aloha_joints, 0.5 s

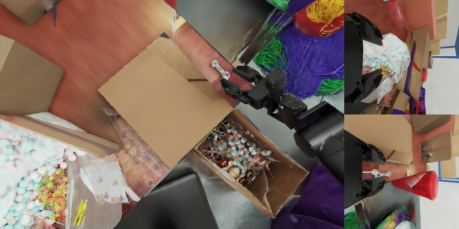R joints 38 -90 -12 -96 -81 6 12, 504 -461 90, 73 29 -61, 35 -94 -3, 45. L joints 25 26 74 -151 8 75 -87, 268 442 269, 76 -33 -57, -39 -92 2, 82. Camera 433 -155 841, 2 -9 -100, -36 -93 8
[0.433, 0.462, 1.290, -2.630, 0.142, 1.312, -1.524, 1.00, 0.660, -1.572, -0.210, -1.679, -1.406, 0.106, 0.217, 0.54]

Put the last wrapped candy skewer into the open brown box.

[0.433, 0.462, 1.290, -2.630, 0.142, 1.312, -1.524, 1.00, 0.880, -1.817, -0.205, -1.552, -1.577, -0.095, 0.247, 0.53]
